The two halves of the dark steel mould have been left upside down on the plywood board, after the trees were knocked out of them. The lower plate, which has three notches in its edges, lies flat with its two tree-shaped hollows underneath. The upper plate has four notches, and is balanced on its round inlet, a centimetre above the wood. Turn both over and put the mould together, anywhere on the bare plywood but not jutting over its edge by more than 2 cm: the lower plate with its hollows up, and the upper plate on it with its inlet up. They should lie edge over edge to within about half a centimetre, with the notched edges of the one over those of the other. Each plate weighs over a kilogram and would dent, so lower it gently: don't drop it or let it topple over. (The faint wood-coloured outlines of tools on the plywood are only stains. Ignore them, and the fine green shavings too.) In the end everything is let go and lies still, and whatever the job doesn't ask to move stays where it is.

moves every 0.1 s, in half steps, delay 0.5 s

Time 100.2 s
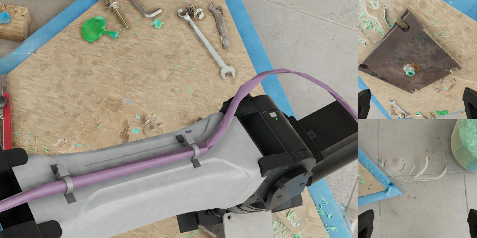C561 R583614267523587544589500454089 L512668314491595531403498477090

L499456492518498497500
L500456489518500496500
L501458491518500496500
L499458496515498494500
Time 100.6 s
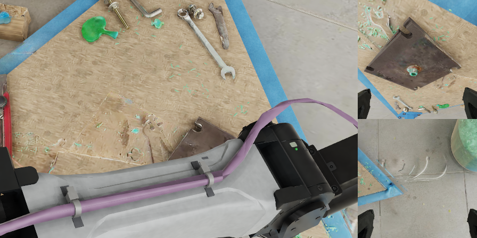C561 R583614267523587544589500454089 L514667310489593536402497479090

L496460501515496494500
L496462506512496493500
L498462505512496493500
L498462505512498493500
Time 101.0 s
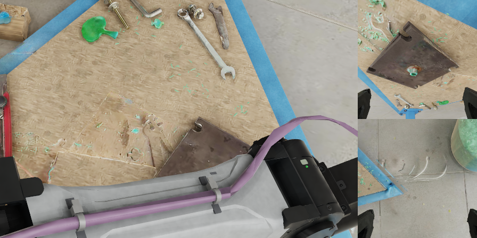C561 R583614267523587544589500454089 L515667307488591539402496481090

L498462505512498493500
L498462505512498493500
L498462505512498493500
L498462505511498494500
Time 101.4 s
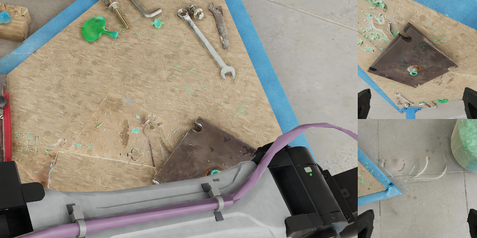C561 R583614267523587544589500454089 L515666306488591540402495480090

L497468503509498495500
L499480503506498498500
L501488502
L503490501
L503490501
L505490502
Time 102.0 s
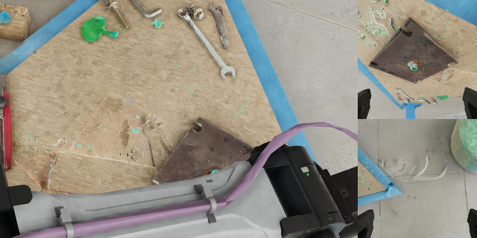C561 R583614267523587544589500454089 L515663307489590542402498480090

L505490502
L505490502
L505490502
L505490502
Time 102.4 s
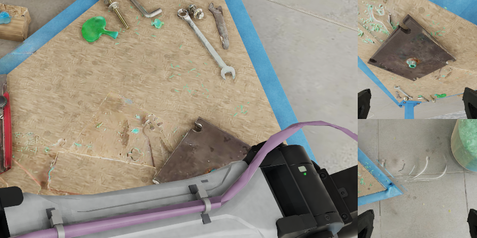C561 R583614267523587544589500454089 L514663307489590543402498479090

L505490502
L505490502
L505490502
L505492502
L503494501
L503498501
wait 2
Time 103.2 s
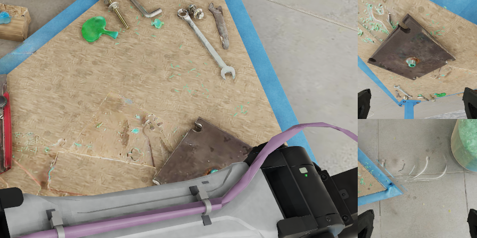C561 R583614267523587544589500454089 L514662307488589544402498479090

hold
hold
hold
hold
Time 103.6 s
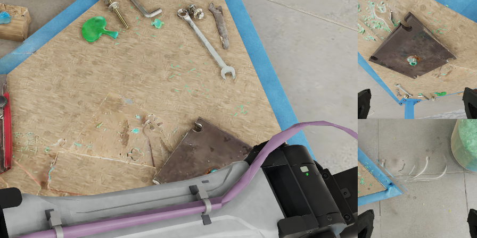C561 R583614267523587544589500454089 L514662307489589544402498479090

hold
hold
hold
hold
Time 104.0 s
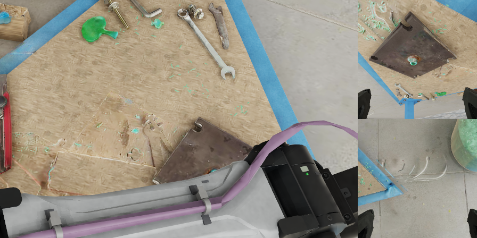C561 R583614267523587544589500454089 L515662307489589544402498479090

hold
hold
hold
hold
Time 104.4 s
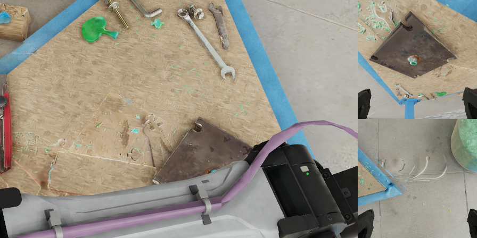C561 R583614267523587544589500454089 L515662307489589544402498479090

done
